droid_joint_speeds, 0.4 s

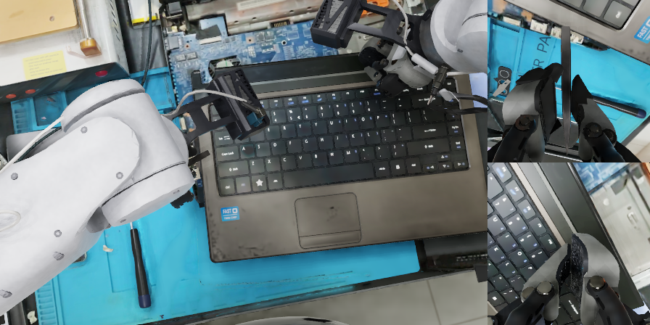R joints -52 -56 56 -86 -39 -29 80, 448 -184 59, 11 34 -93, 82 -56 -11, 0. L joints 36 -64 -24 -99 41 -10 -88, 367 70 87, 8 -8 -99, -94 -32 -5, 6. Camera 239 13 896, 15 -3 -99, -18 -98 0

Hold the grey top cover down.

[0.10, 0.11, -0.19, 0.01, 0.09, 0.07, -0.12, 1.00, -0.62, -0.26, 0.68, 0.32, -0.38, -0.24, 0.00, 1.00]
